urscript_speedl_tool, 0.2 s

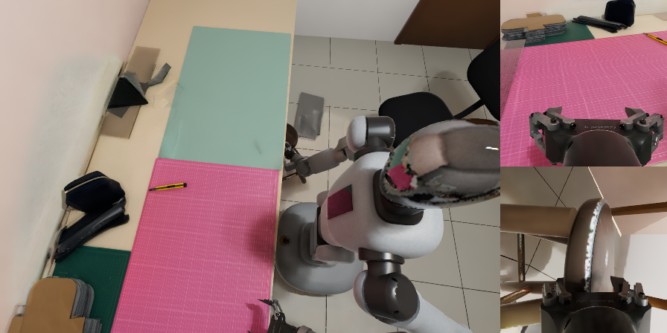R 203 1496 756, -35 54 76, -23 -84 49, 68. L 9 1039 -136, -77 57 29, 35 0 94, 102. Camera 1176, 0 93 38, 100 0 0

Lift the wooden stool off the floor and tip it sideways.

speedl(in_tool([0.001, 0.052, 0.051, -0.02, 0.01, -0.01]), a=5) # right
rq_move(98) # right
speedl(in_tool([0.000, 0.000, 0.000, 0.00, 0.00, 0.00]), a=5) # left
rq_move(0) # left
